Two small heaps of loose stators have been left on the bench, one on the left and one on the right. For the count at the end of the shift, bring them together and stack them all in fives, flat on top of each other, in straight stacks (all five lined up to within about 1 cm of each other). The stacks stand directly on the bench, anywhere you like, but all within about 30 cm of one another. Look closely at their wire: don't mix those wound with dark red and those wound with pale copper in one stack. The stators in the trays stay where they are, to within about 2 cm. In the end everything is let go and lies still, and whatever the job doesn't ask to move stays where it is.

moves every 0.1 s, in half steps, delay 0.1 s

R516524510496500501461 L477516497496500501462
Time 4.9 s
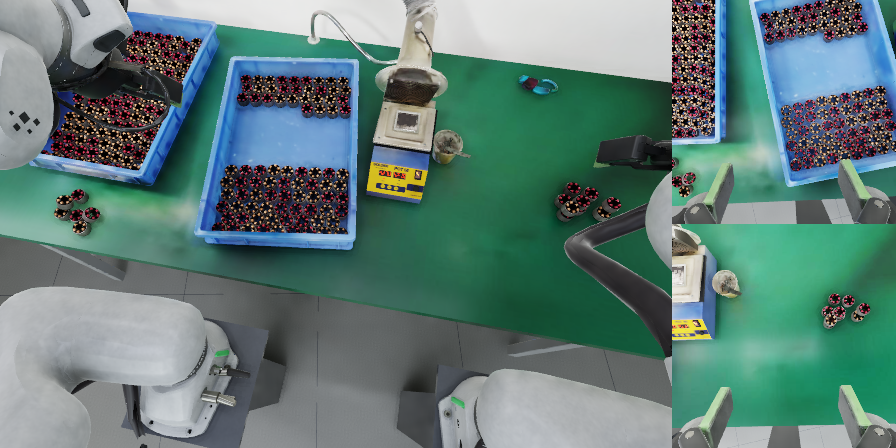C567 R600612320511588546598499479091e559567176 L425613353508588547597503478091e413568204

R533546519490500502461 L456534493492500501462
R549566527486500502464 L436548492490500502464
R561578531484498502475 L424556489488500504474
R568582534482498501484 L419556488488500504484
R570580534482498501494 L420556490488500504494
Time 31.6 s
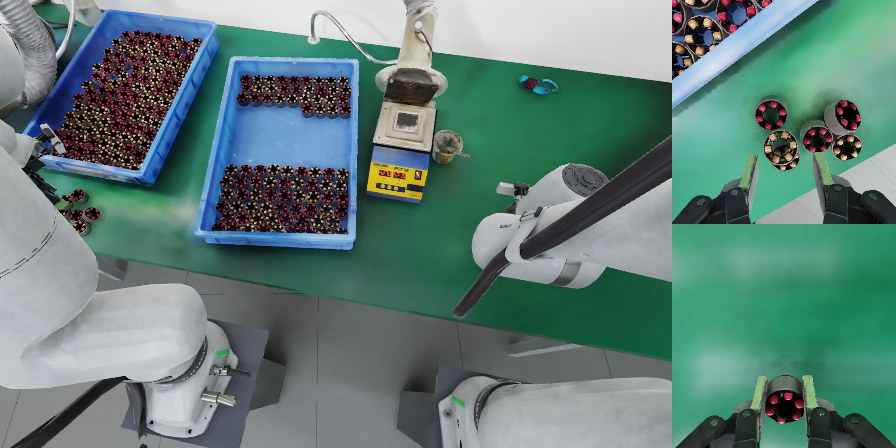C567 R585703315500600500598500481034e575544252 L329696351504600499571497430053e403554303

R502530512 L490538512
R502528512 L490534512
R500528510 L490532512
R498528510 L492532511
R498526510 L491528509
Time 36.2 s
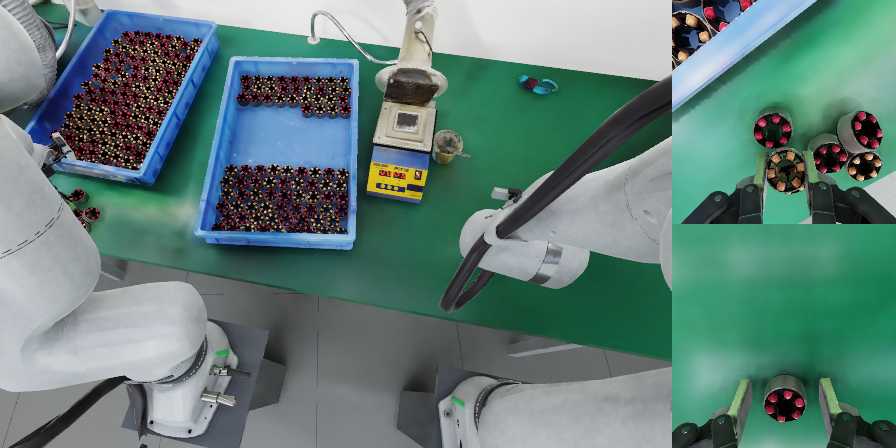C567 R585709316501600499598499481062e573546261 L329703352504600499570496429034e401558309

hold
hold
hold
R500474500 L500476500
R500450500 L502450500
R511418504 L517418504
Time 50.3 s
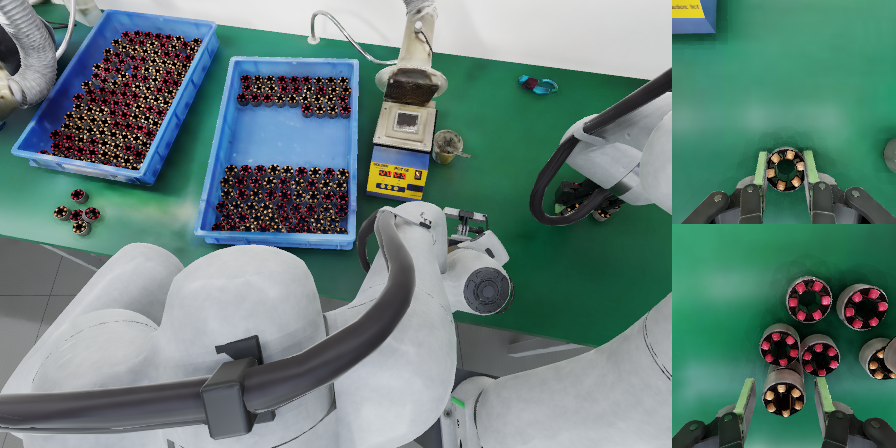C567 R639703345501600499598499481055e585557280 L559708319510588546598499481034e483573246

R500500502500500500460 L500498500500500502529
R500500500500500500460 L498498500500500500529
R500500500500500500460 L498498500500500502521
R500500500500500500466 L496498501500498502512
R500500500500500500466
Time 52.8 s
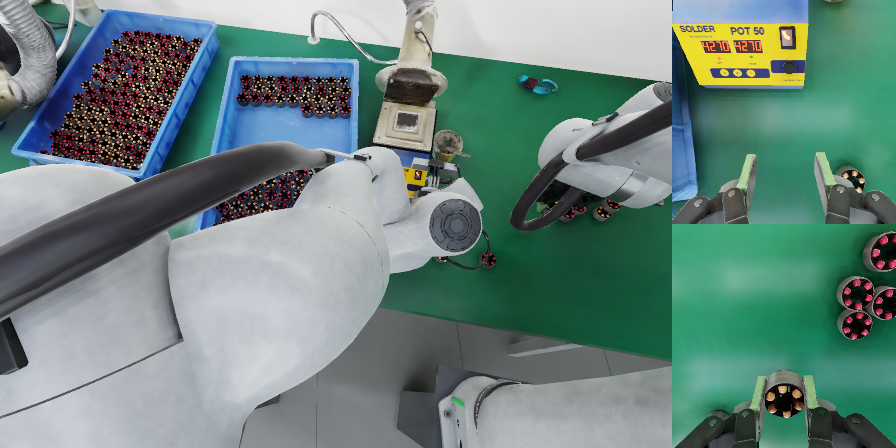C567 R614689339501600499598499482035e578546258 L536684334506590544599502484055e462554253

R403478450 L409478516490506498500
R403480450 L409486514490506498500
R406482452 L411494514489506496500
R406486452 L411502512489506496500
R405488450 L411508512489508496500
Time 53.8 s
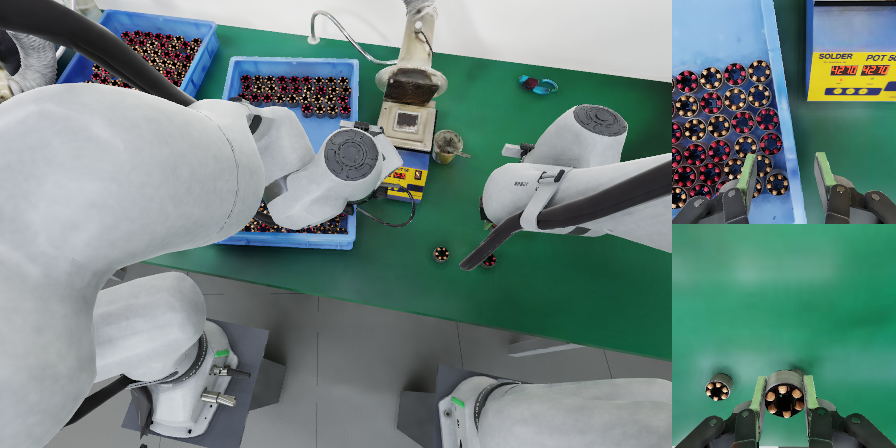C567 R581688327500600498598499481035e575542243 L502680346505594535599501483055e442544262

R412500453 L413506515495504497500
R416502454 L415504515495504497500
R425502457 L413504515497504496500
R433502460 L411502516497504496500
R442500464 L411500516
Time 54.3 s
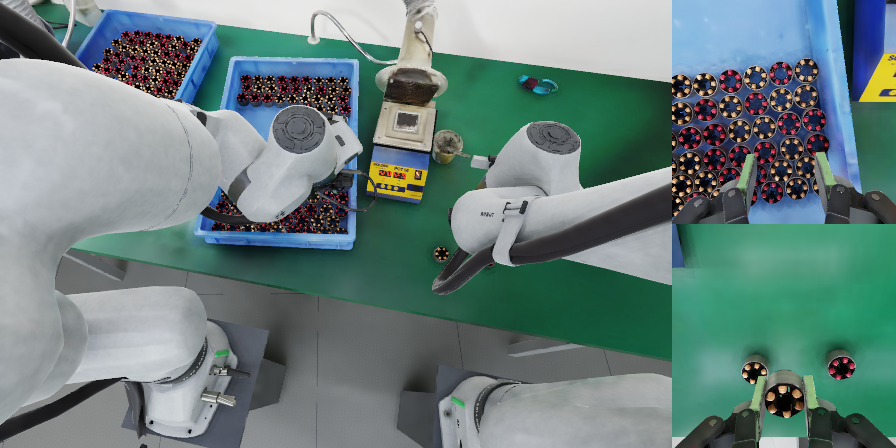C567 R567690322501600498598499482035e573542241 L486681351505595529599500483055e436543263

R450500467 L409498516500504498500
R457498470 L407496516
R464498473 L409494514502504500500
R472496476 L409492512502504500500
R481494481 L406492510500502500500
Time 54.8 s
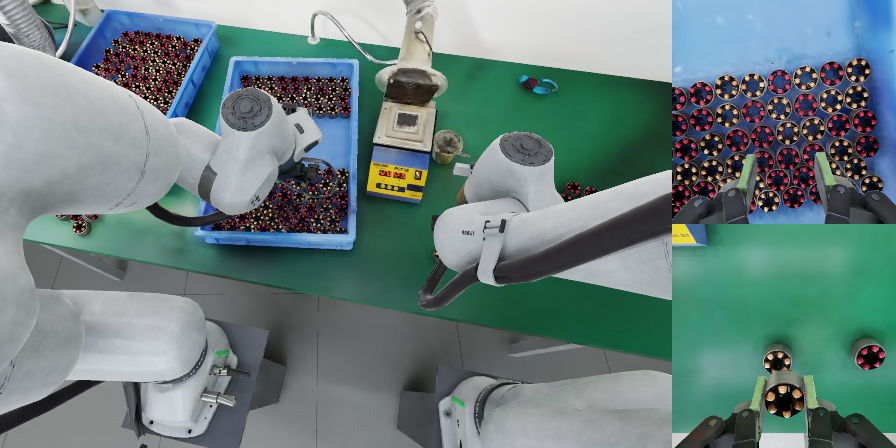C567 R560692320502600499598498483035e572542240 L469682356506596526598499482055e431542265

R487492482 L408492510
R491492483 L406492506500502502500
R491492483 L406494504498502502500
R491492483 L409494502
R491492483 L407494500496502501500
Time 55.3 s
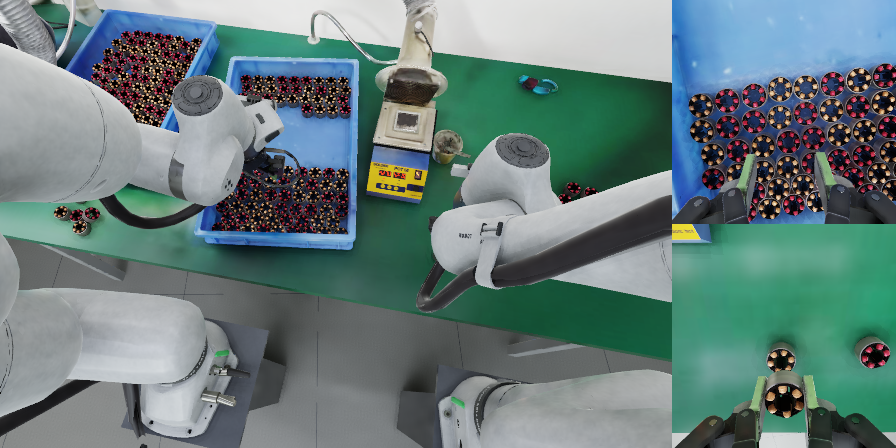C567 R559692319502600499598498483035e572542240 L451681360505597524598499483055e427542265

R491492483 L407494498496504501500
R492492485 L409494498494504501500
R494492489 L409494498
R499494494 L407492498494502501500
R502496498 L407492502
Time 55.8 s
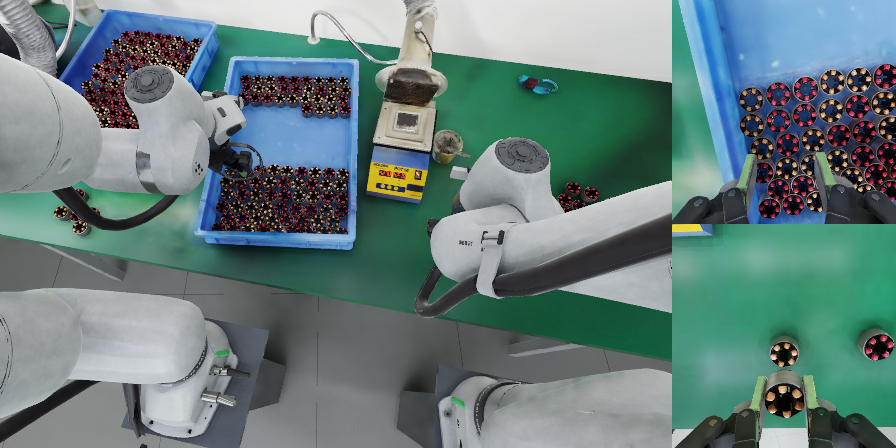C567 R558691317501600499598499481035e572542238 L434682362505598521598499482055e423542265

L405492502494502501500
L405492502
R504502501 L407494502494502503500
R504502501 L405496502494502503500
R504502501 L403498503492502503500
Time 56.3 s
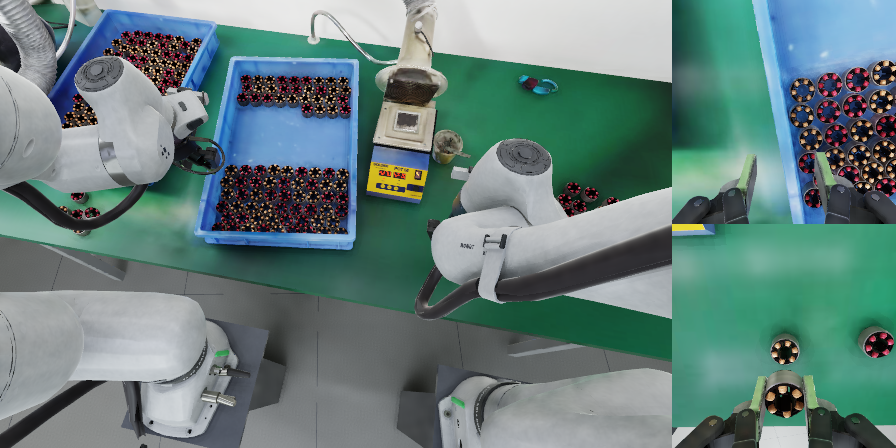C567 R558690317501600500598499481035e572542236 L417680363505598518598498482055e420542266

R504502501 L403502503492502503500
R504502501 L399504501492502503500
R504502501 L397506502492504503500
L399508499491504505500
L399508499491504505500
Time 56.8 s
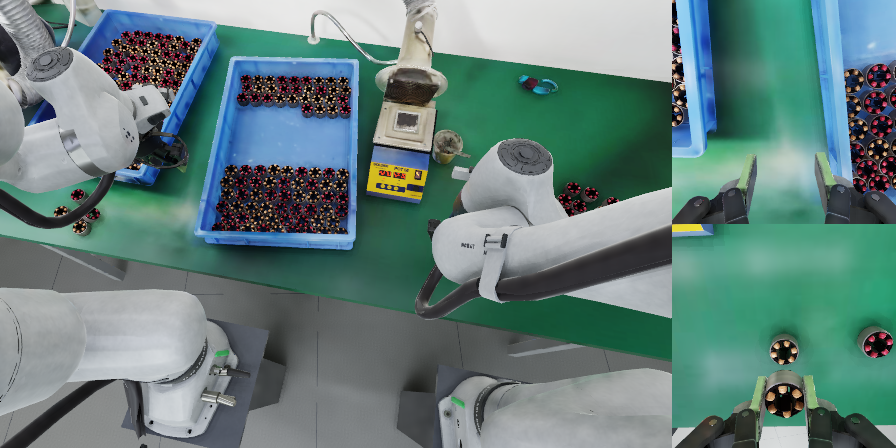C567 R558690317501600500598499480035e573542236 L399680364505599516599498483055e417542268

L396508498491504505500
L398508497490504503500
L396508494490504503500
L396508494490504503500
L398508493490504503500
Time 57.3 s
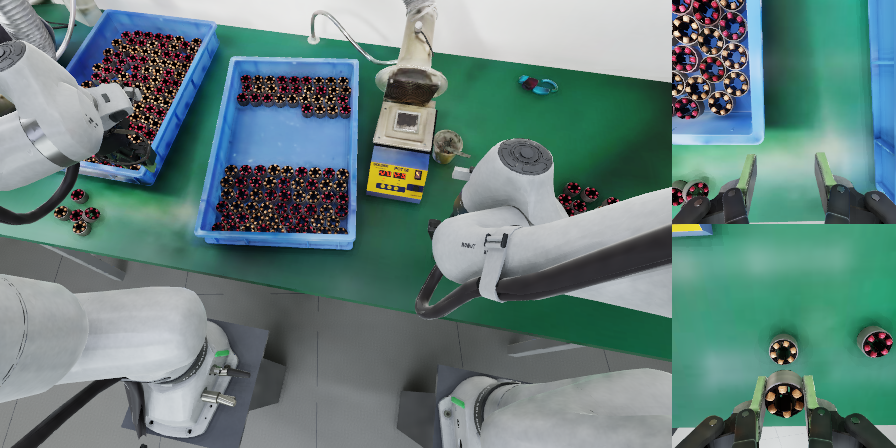C567 R558690317501600500598499480035e573542237 L381680364504599512598498483055e414542273

L398508493490502503500
L398508491490502503500
L399508491490502503500
L399508489490502503500
L397508489490502503500
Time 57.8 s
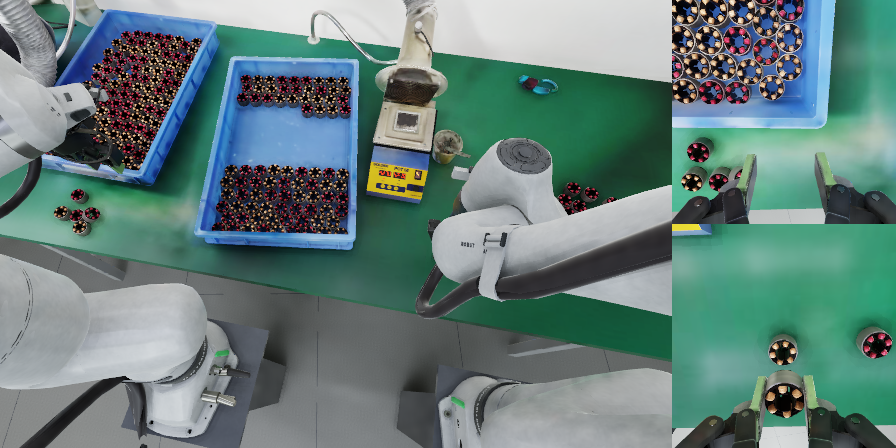C567 R558691317502600499598498481035e572542237 L363680363502600509598499482055e411544279

L401508489490502502500
L399508487490502502500
L401510487490502502500
L407510488490502502500
L430510491492502501500
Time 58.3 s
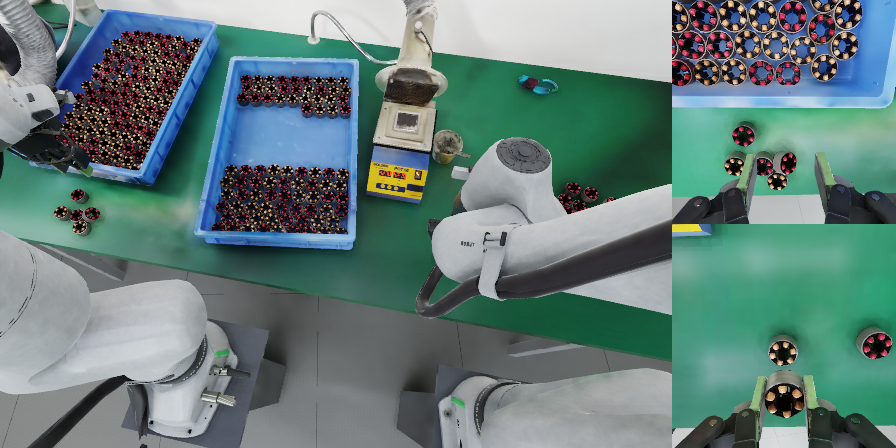C567 R558691317502600499598498481035e572542237 L346680361501600505598500482055e408546285

L444520492492502499500
L458528492494502499500
L464532491494500499500
L466532491
L471528492
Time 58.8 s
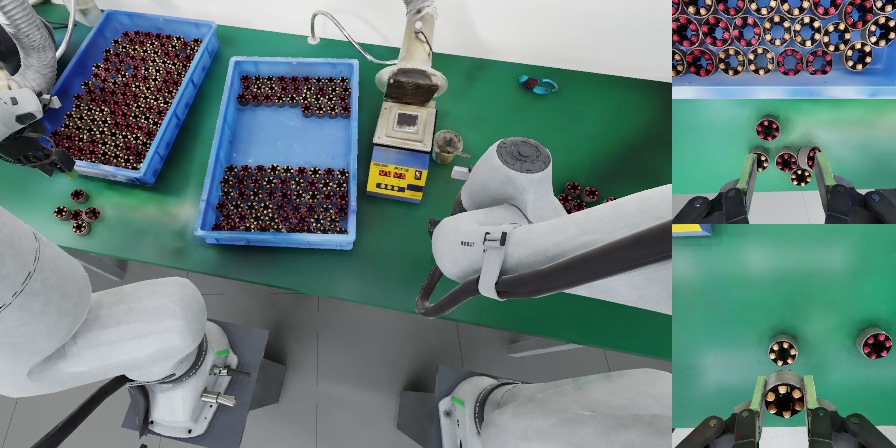C567 R558691317502600499598498481035e572542237 L338683360502600502598499482055e405548291

L472522492
L475520494
L475518494496502503500
L475518494
L477516495
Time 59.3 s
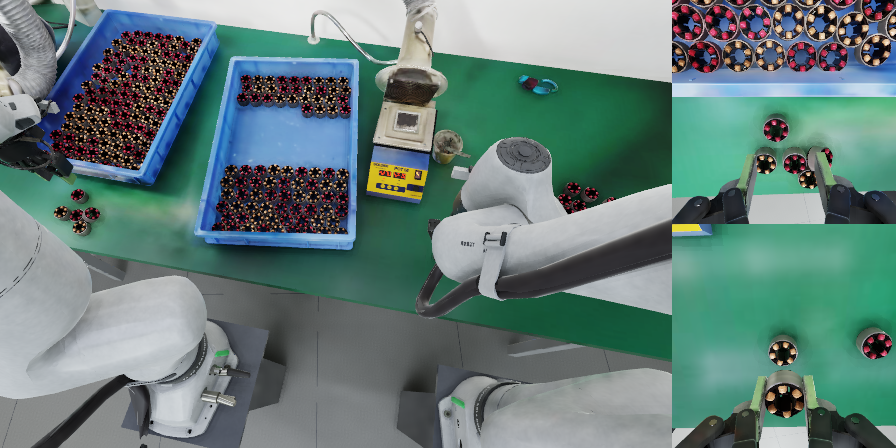C567 R558691317502600499598498481035e572542237 L335686360502600501598498482055e403550295

L481512495
L485510496
L489506496
L491506495
L491504495
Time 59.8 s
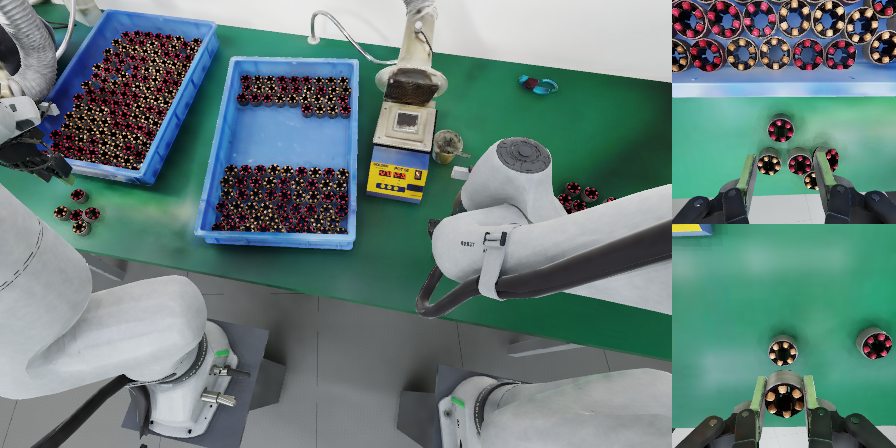C567 R558691317502600499598498481035e572542237 L334687359502600500598498481055e403551296

L491504495
L491504495
L491504495
L491504495
L491504495
L491504497
L494502499
L496502501
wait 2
R497510507 L494524503
R496522513 L491548505
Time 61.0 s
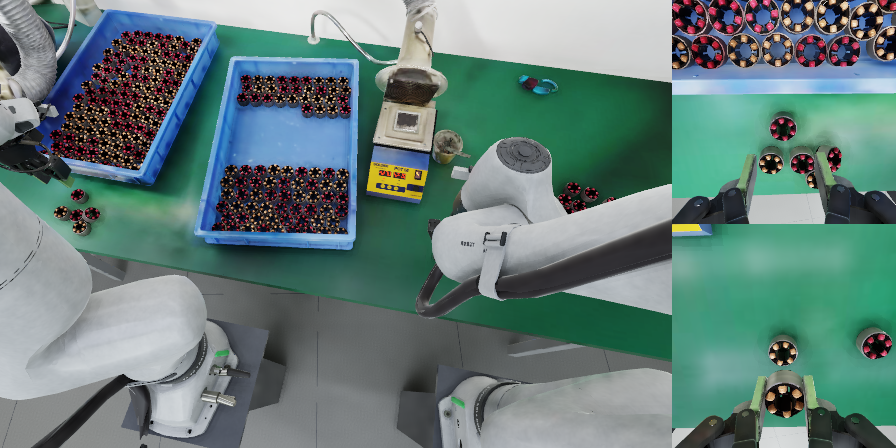C567 R558691317502600499598498481035e572542238 L333688359501600500598499481055e402552298

R496534515 L493572505
R496540517 L495580505
R496538517 L497566507
R496540517 L497554507
R494538515 L497542509
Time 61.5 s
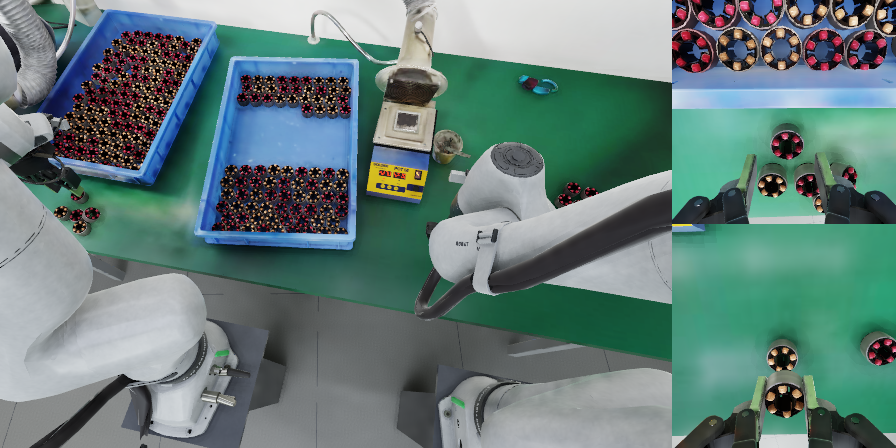C567 R558695318502600498598498481035e571542243 L332700359501600499598499481055e399556304

R494536515 L499536508
R494534513 L501530508
R496526513 L501522506
R496524513 L501518506
R494522513 L501518506
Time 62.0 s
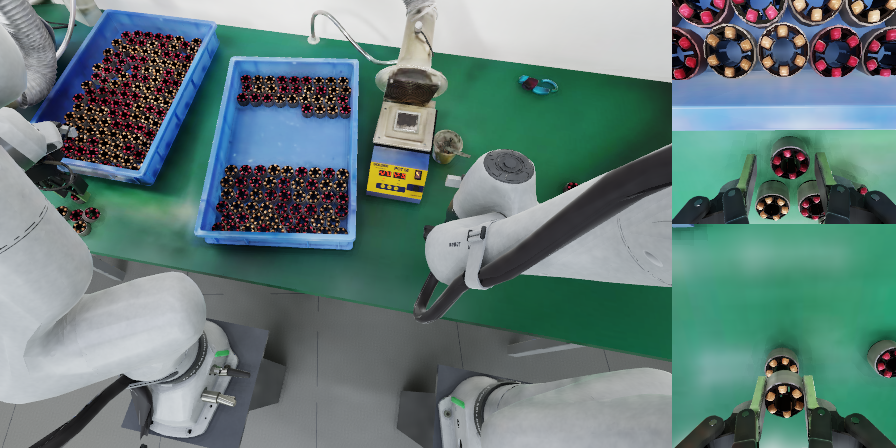C567 R559700318503600498598497482035e569543250 L332705359501600499598499481055e397559308

R494522513 L501518508
R493518509 L505514505
R495514507 L505510503
R495510505 L507502503
R495508505 L508498501
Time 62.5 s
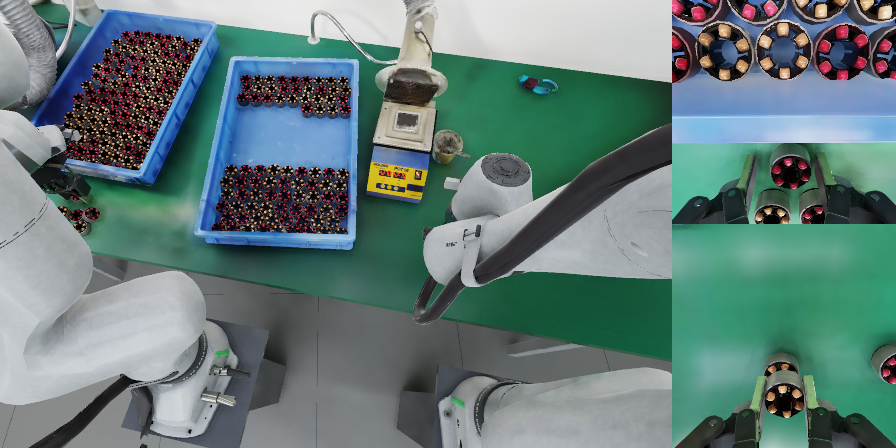C567 R559702318503600498598497482035e569544252 L332708359501600499598499481055e397560310

R495506505 L508498501
R495506505 L508498501
R495506505 L508498501
R495506505 L508498501
R495506505 L508498501
R496506503 L508498501
R498506500 L506496499
R498504498 L506496497
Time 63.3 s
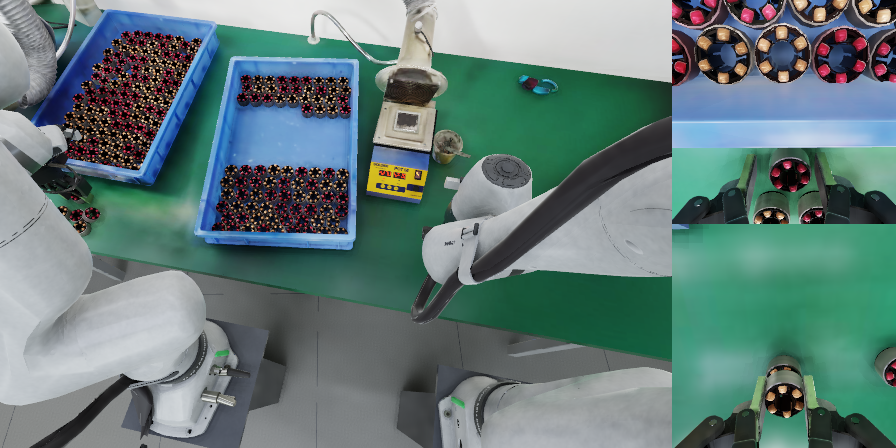C567 R558703319502600499598498481035e568544253 L332708359501600500598499481055e397560310

L504496497
L504494497
L504494497
L504494499
L504494499
L504494499
L504494497
L504494497
L504494497
L504494497
L504494497
L504494499
L502494500
L502496500
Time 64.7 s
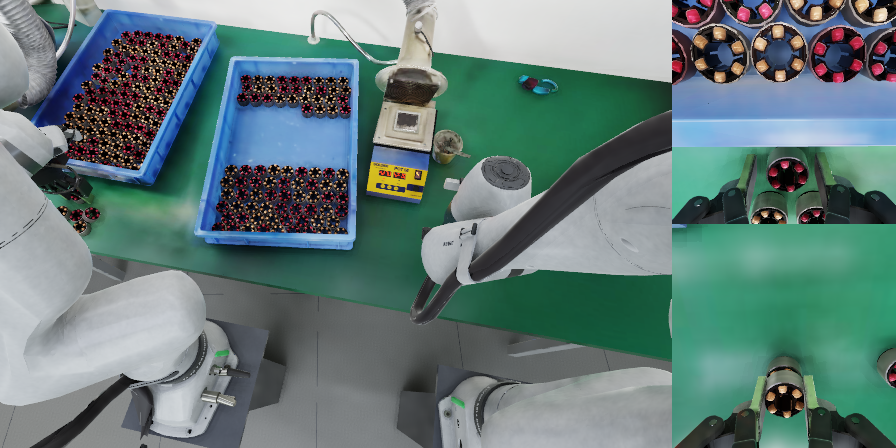C567 R558703318502600499598498481035e568544254 L333708359501600500598499481055e397560309

hold
hold
hold
hold
hold
R502498502500500502528 L500498500500500500460
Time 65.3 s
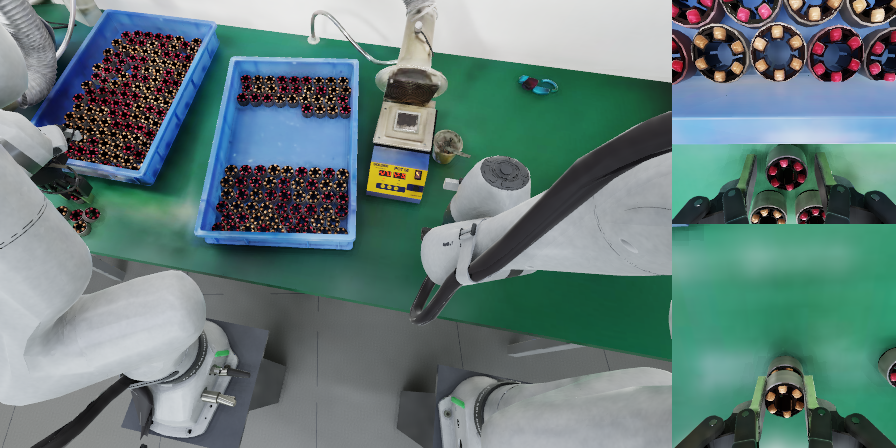C567 R558703318501600499598498481035e568544254 L333708359501600500598499481055e397560309

R502498502500500502528 L500498500500500500460
R502500502500500500528 L500500500500500500460
R502500500500498500519 L500500500500500500460
R502500500500498500510 L500500500500500500466
L500500500500500500466
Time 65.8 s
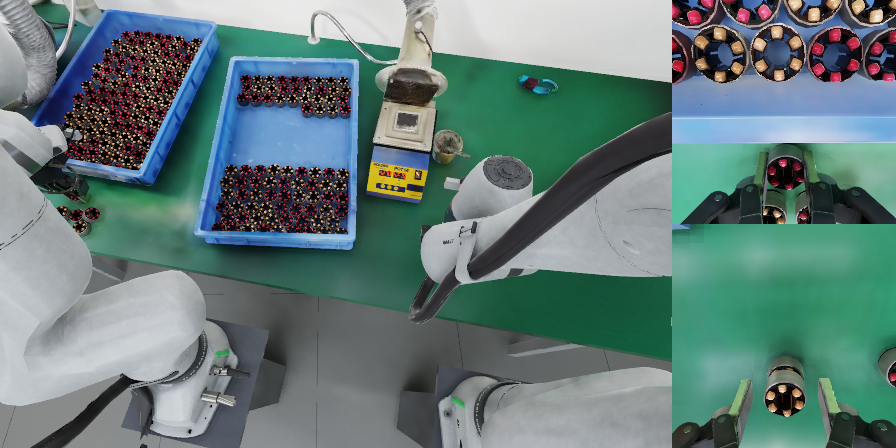C567 R558703318501600499598499481062e568544254 L333707359501600500598499481034e397560309

L500500500500500500466
hold
hold
hold
hold
hold
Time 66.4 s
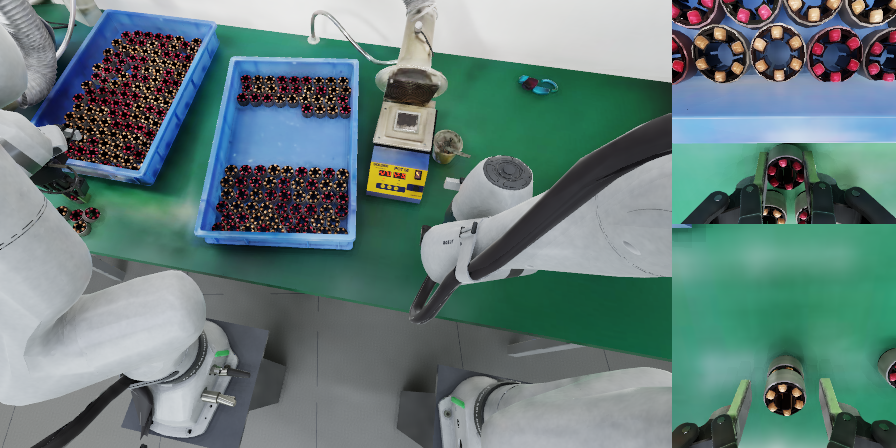C567 R558702319501600500598499481062e569543251 L333707359501600500598499481034e397558308

hold
R502476500 L500476500
R502452500 L500450500
R519422503 L500414498
R535400505 L503388493
R565412512498500498493 L511380490
R588432519499500496493 L521384491494496499490
R600456521499500496495 L527396490494496499490
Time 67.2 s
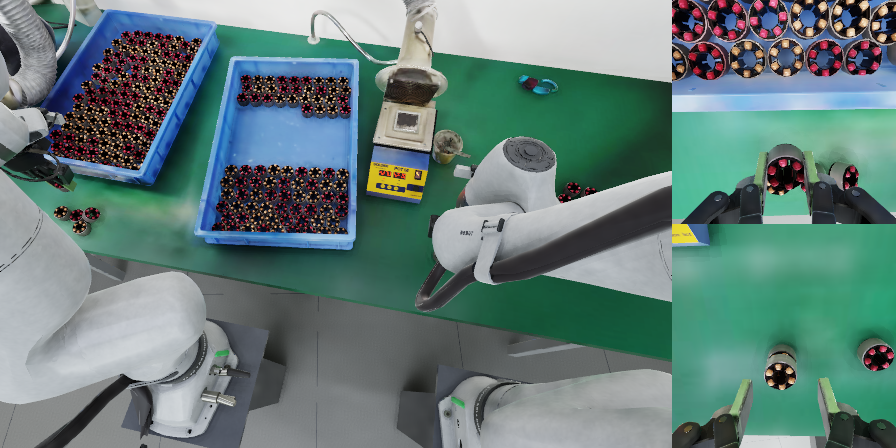C567 R562690320499600500598501481055e572542240 L332690361500600503598500480034e401553299

R607474524 L551428492494496499490
R607482526495498495500 L574456497494496499490
R605484526493498495500 L589478499492496499490
R608486530493498495500 L597490499492496499490
R610488532493498493500 L599494499492496501490
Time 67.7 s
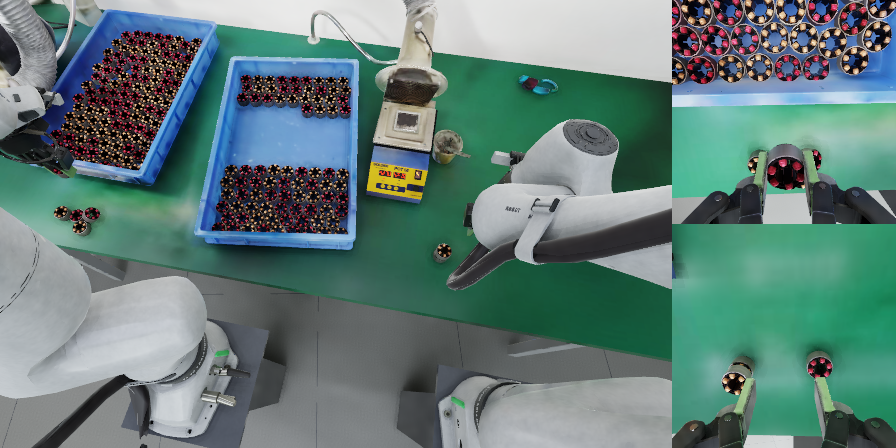C567 R579685324498600502598502480055e576542236 L344681362501600503598499480034e406547289

R610492530493498493500 L595494500494496501490
R612496531493498493500 L595494500496496501490
R616498531493498493500 L593494502496496503490
R614500531491498493500 L589494503496496503490
R616504531491498493500 L589494503499494504490
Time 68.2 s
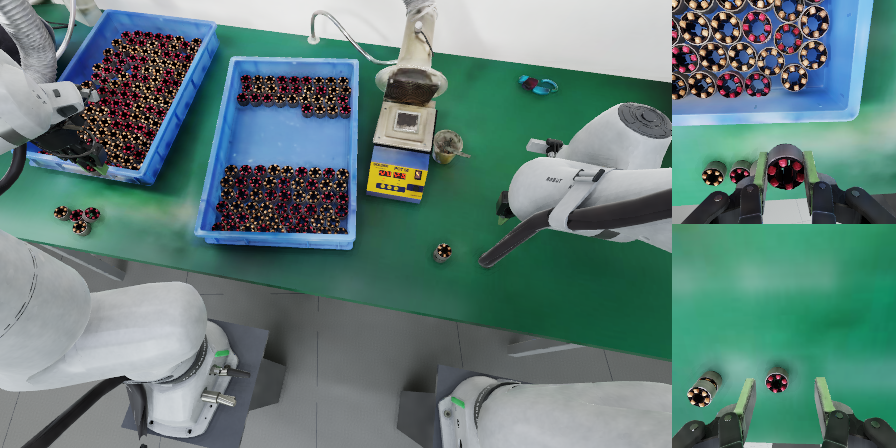C567 R596682329498600503598502480055e578542239 L362681363503600501598497479034e410545284

R616506531491498493500 L591496502499494504490
R612508531491498495500 L589496503499496504490
R612510531491500495500 L589496501499496504490
R612512531491500497500 L589496501499496504490
R610512532491500497500 L587496501499496504490
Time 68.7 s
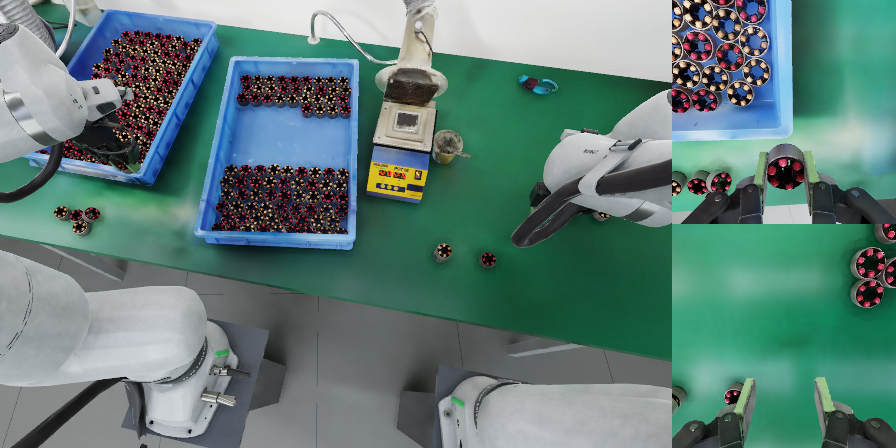C567 R614681334500600503598501481055e579543246 L380681364503600500598497479034e414543279

R610516532491500497500 L589496501501496506490
R612518533490500498500 L589496501501496506490
R610520532490500498500 L589498499501494504490
R612522533490500498500 L589496497501494504490
R612524533491500497500 L589496497501494504490
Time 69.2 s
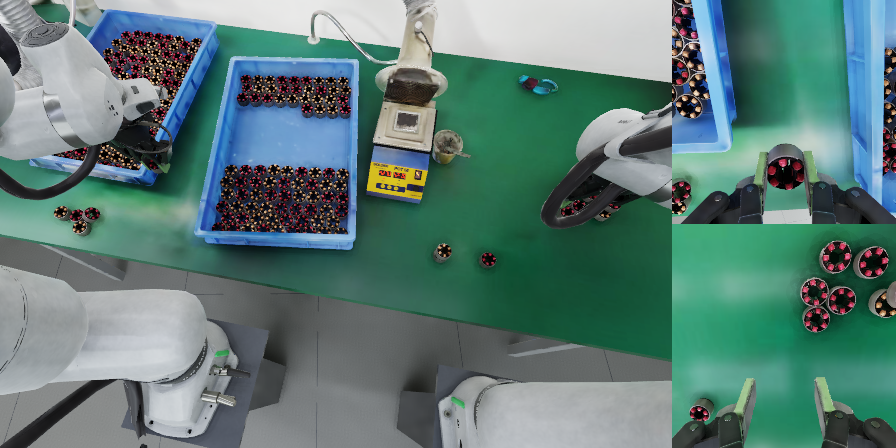C567 R631681338500600503598501481055e582545256 L398681364503600500598497480034e417542275

R610526534491500497500 L588496495501496504490
R612528531492500499500 L590496494
R612530531490500500500 L590498494
R610532532490500500500 L588498495501496504490
R600534531492500499500 L592498492501494504490
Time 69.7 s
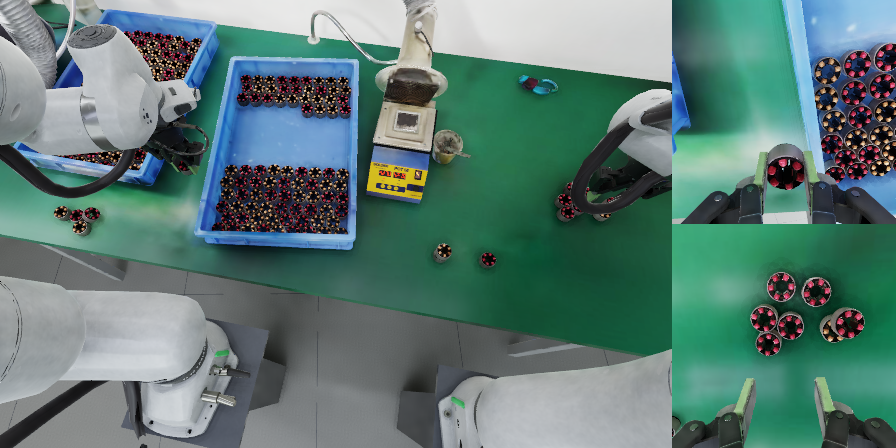C567 R648683343500600503598500481055e585550266 L415681362502600500598498479034e419542272

R590534531492500499500 L594498492500494502490
R577534529492500499500 L592498492500494502490
R565532527492498499500 L594496490
R554530522492498501500 L597496489500494502490
R545528519492498501500 L595496487500494500490
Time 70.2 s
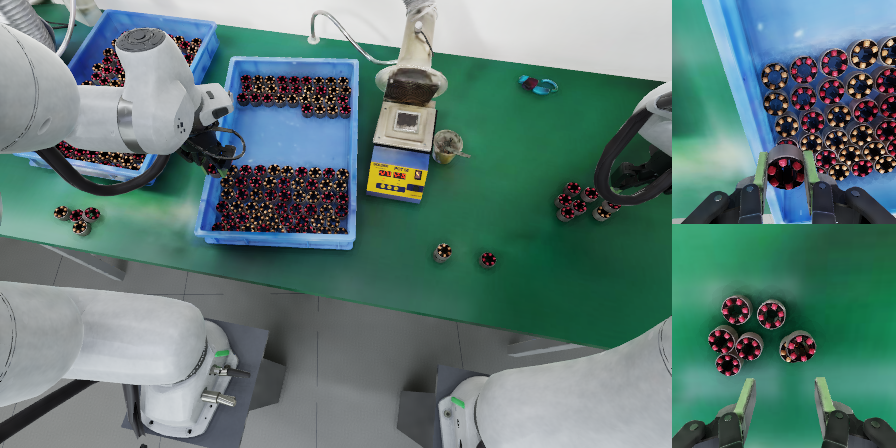C567 R661685346501600502598499481055e589555274 L431681360501600500598499479034e422542270

R533524515494500501500 L599498485500494500490
R522522513494500501500 L599498483500494500490
R513520508494500501500 L596498481500492500490
R509520507494500503500 L598498481500492498490
R509518505494500503500 L600498479500492498490
